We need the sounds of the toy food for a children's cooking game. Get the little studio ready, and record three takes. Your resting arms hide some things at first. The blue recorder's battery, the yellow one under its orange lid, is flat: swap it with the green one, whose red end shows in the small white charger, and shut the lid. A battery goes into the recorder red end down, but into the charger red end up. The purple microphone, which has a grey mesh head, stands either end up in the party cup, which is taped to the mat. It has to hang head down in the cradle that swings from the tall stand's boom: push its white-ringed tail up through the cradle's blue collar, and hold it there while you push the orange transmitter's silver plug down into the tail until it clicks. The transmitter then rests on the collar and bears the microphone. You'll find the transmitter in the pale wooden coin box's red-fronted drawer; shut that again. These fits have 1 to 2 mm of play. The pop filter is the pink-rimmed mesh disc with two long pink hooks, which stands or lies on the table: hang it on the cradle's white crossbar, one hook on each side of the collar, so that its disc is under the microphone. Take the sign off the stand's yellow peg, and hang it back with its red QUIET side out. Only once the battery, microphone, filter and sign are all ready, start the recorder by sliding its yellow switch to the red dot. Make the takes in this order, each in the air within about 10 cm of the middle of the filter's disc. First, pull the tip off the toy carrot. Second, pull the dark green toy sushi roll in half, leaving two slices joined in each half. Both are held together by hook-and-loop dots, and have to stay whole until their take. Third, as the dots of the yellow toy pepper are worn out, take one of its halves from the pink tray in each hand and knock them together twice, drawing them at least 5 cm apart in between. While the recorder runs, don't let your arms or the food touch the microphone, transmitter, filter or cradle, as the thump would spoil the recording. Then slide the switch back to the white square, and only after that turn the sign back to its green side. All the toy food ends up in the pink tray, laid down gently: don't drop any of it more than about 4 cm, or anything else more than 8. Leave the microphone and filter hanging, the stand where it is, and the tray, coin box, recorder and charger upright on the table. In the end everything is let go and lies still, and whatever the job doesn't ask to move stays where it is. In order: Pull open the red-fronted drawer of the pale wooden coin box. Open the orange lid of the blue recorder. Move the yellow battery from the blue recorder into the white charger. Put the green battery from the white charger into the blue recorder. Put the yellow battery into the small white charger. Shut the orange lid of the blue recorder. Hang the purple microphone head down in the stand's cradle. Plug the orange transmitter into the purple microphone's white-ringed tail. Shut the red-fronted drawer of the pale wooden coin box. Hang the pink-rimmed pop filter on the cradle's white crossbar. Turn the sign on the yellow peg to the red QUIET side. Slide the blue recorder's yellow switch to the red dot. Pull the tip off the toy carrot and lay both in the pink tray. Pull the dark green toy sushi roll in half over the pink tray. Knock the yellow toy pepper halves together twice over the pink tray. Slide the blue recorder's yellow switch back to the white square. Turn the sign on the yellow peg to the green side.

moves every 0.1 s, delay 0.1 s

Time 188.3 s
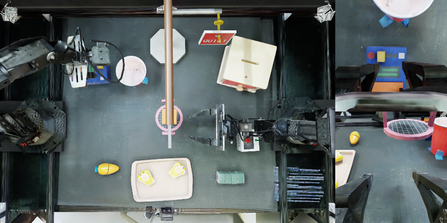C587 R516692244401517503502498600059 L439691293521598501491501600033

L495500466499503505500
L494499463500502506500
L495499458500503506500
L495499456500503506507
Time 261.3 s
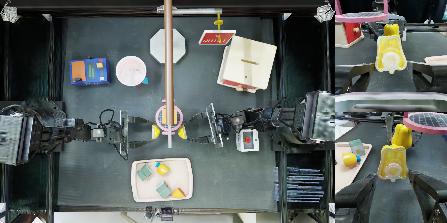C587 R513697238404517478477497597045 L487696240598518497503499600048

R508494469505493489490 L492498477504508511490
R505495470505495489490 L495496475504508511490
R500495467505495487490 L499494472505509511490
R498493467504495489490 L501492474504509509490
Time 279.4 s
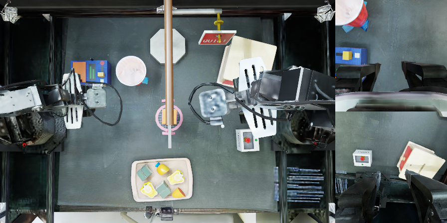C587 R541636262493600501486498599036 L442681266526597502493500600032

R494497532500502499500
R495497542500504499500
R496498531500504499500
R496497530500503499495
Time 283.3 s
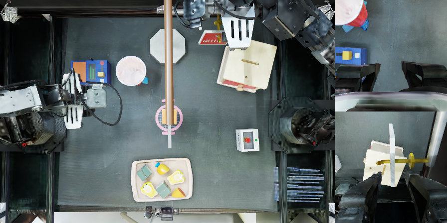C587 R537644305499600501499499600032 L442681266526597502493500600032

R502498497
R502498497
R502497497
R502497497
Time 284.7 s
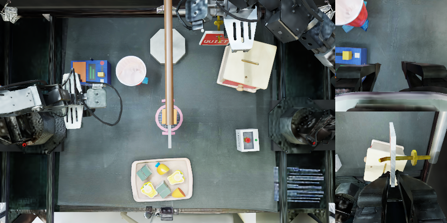C587 R538643304499600501499499600005 L442681266526597502493500600032

R499495471
R499497462
R498498469
R498499468
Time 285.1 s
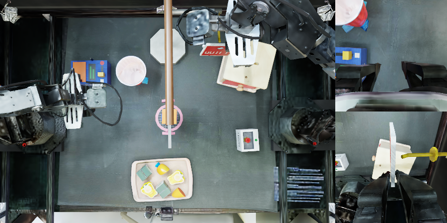C587 R538641294499600501498499600005 L442681266526597502493500600032

R499501465
R499501462
R498501474
R498501489
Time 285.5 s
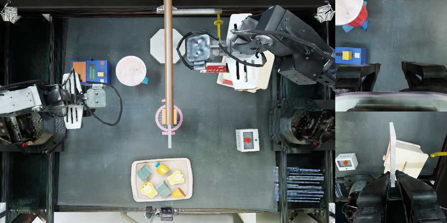C587 R538640282499600501498499600005 L442681266526597502493500600032

R499502498500523500495
R499502500500546500495
R499502500500558500495
R499501501500559500495
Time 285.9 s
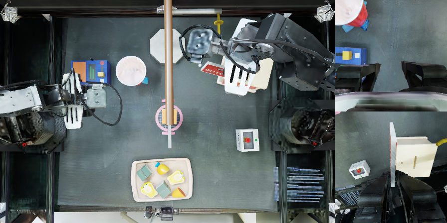C587 R537640281499600502534498594005 L442681266526597502493500600032

R500501502500560500495
R500501502500560500495
R500501503500560500495
R500502503500560500495
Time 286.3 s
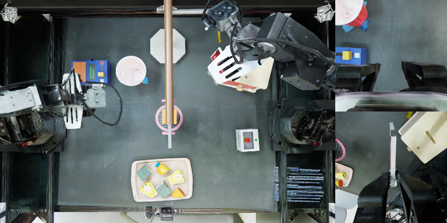C587 R536640281501600502590498543005 L442681266526597502493500600032

R500502502500560500495
R501501503500560500495
R500501503500560500495
R500502503500560500495
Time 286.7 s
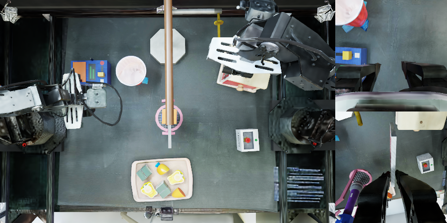C587 R537640282501600500594499467005 L442681266526597502493500600032

R500502503500560499495
R501502503500560499495
R501502502500560499495
R501503501500560499495
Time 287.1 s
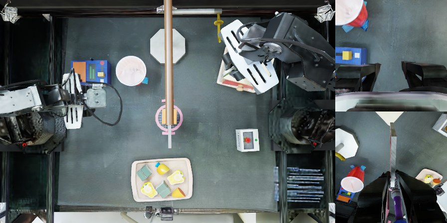C587 R538640284501600499543499410005 L442681266526597502493500600032

R489503512500537500495
R479503519500514500495
R474504523500503500495
R478505522499502500495
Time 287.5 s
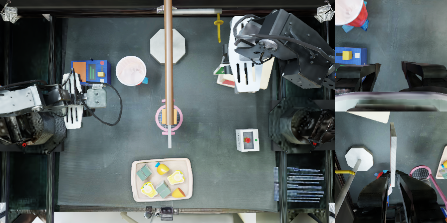C587 R535640286499600499504499400005 L442681266526597502493500600032

R483504518
R488505516
R492504516
R494504515
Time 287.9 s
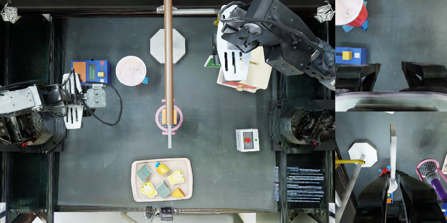C587 R529640292498600498502498400005 L442681266526597502493500600032

R496504515
R496504513500500500495
R496504512
R495504512
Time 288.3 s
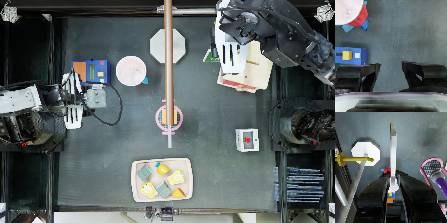C587 R529640295498600498502498400005 L442681266526597502493500600032

R495504511
R497504508
R498504506
R498504505
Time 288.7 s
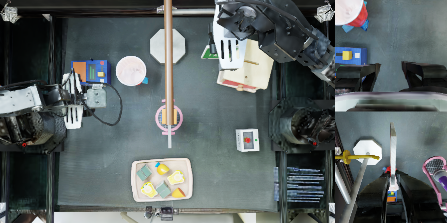C587 R528640297497600498502498400005 L442681266526597502493500600032

R499504504
R499504504
R499504504
R498503504
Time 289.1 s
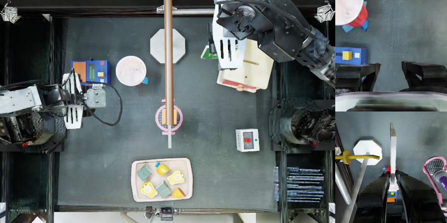C587 R528640297497600498502498400005 L442681266526597502493500600032

R499502502
hold
hold
hold
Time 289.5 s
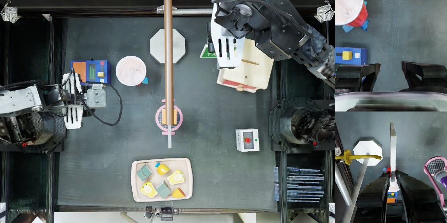C587 R527641298498600498502498400005 L442681266526597502493500600032

R500501506502500500495
R499503510
R499503514502500500495
R499502515
R500501511
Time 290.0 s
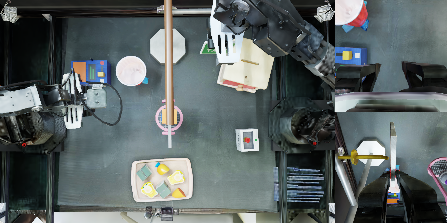C587 R527642301498600500502500400005 L442681266526597502493500600032

R500502509
R499503508
R499503508
R500502507
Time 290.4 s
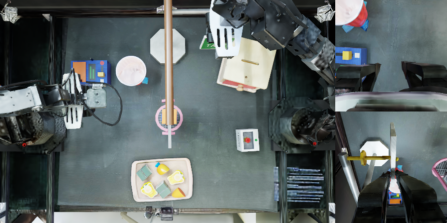C587 R527643305498600500502500400005 L442681266526597502493500600032

R500502506
R500502507
R501503507
R501502506
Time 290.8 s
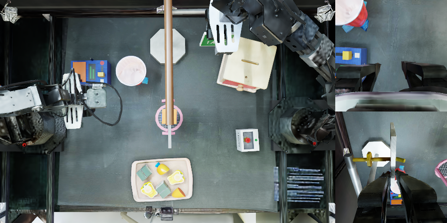C587 R527644307498600500502500400005 L442681266526597502493500600032

R500501503
hold
hold
hold
